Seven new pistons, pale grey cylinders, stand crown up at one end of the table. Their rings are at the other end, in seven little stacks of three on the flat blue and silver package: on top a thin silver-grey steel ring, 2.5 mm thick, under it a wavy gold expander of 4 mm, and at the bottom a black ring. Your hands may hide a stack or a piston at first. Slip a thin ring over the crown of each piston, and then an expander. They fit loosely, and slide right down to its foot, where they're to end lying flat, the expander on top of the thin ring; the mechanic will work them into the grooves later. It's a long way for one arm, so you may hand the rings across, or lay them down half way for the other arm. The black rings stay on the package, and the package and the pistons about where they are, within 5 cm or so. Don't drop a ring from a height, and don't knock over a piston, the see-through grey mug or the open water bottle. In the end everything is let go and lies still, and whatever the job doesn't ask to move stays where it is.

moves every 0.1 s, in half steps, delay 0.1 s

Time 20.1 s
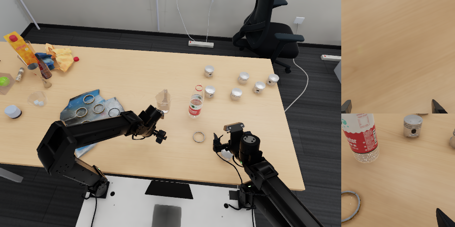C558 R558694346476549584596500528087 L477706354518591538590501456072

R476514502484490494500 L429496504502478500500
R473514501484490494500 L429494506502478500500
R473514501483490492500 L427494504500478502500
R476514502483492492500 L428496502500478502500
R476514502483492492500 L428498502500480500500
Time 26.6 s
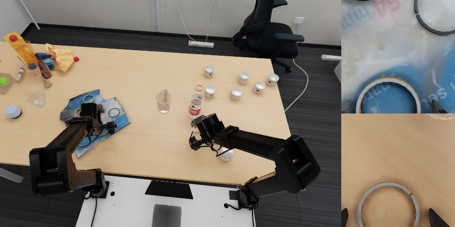C558 R535715351473587542586501552073 L418712361493590543599501514072

hold
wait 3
R500500500502500500473 L500500498500498500496
R500500500500500500473 L500498498
R498500500500500500485 L500498498500500500475
R500500500500500500490 L498498500500500500477
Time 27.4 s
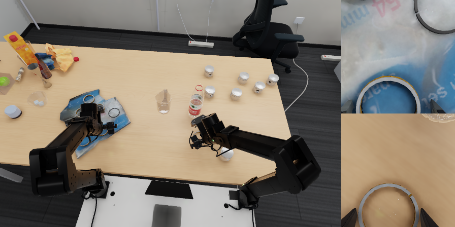C558 R535714351473586543586501552057 L418712360493590543599500514059

R500500500500500500490 L499498502500500500488
R500500500500500500490 L500498502500500500489
L500498502500500500489
L500498502500500500489
R500488500
R500476500
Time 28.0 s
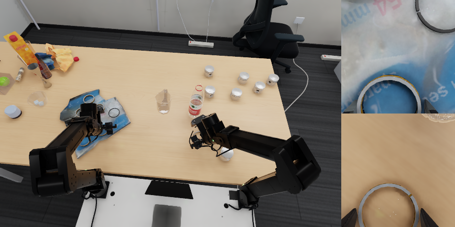C558 R535714351473586543586501552057 L418712360493590542599500514058

R511462510502506501490 L500488502
R524456514504512501490 L500476502
R540462527504516499490 L505464503502504500490
R551472537504516499490 L511462501502508500490
R556478539504514499490 L522472498500512500490
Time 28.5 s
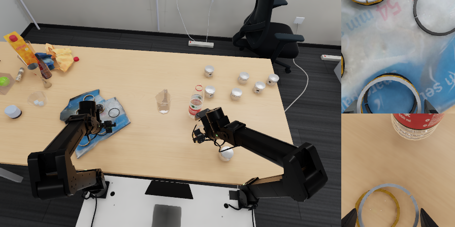C558 R539705355476584548589500545056 L418708360493590542599501514058

R553480538504514499490 L535482499500512498490
R551480538504512501490 L539490498501512498490
R551480538504512501490 L539492500502510500490
R551482538504512501490 L539496500502510500490
R552484540504512501490 L537498499502508500490
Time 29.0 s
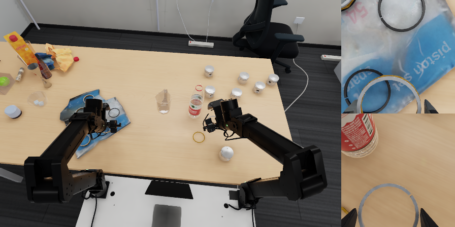C558 R553700365483582554595498533056 L426705360498591542600501502058

R550486541504512501490 L537496499502508500490
R550484543504512501490 L537498499502508500490
R551484545506512500490 L539500498501510498490
R551484545507512502490 L537500501501510498490
R551486545507512502490 L537500501502508500490
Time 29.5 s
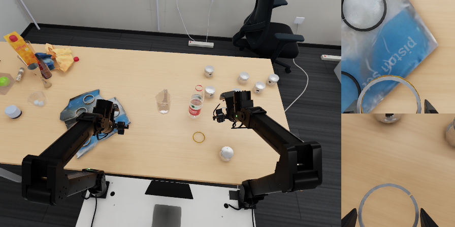C558 R567697376490580559598497519056 L436705359503591542600501492058

R549484545507512502490 L537500501502508500490
R549484545506512500490 L538498503504508499490
R551484545506514500490 L540498504504508499490
R553486546506514500490 L541496506503508497490
R553488546507514502490 L541496506503508497490
